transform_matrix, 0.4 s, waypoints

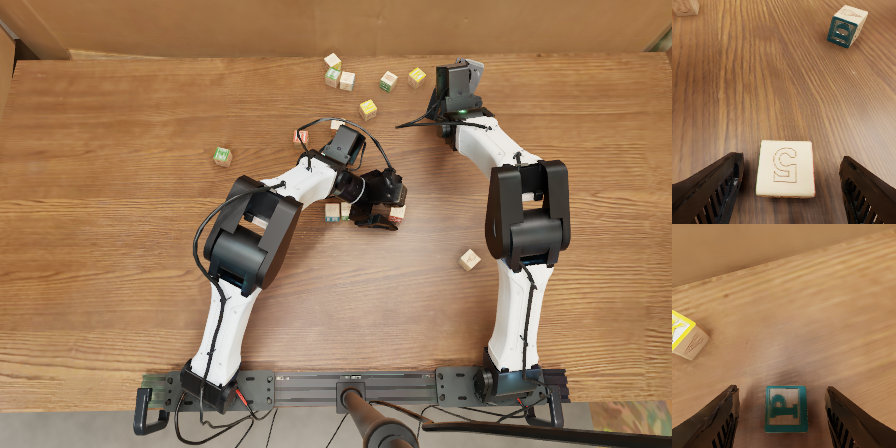R 602 -235 52, 69 -25 -68, -35 -94 -1, 54. L 348 -94 23, -23 -80 -55, -97 26 2, 60. Camera 26 37 893, 32 -1 -95, -1 -100 0
right matrix: 0.635 -0.349 0.690 0.602 -0.244 -0.937 -0.250 -0.235 0.733 -0.010 -0.680 0.052; gripper: 0.054
left matrix: -0.121 -0.967 -0.226 0.348 -0.540 0.255 -0.802 -0.094 0.833 0.025 -0.553 0.023; gripper: 0.060

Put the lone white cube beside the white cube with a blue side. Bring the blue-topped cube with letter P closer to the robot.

right matrix: 0.668 -0.356 0.653 0.597 -0.253 -0.934 -0.251 -0.234 0.700 0.003 -0.714 0.021; gripper: 0.047
left matrix: -0.135 -0.969 -0.206 0.351 -0.552 0.246 -0.797 -0.093 0.823 0.006 -0.568 0.020; gripper: 0.042
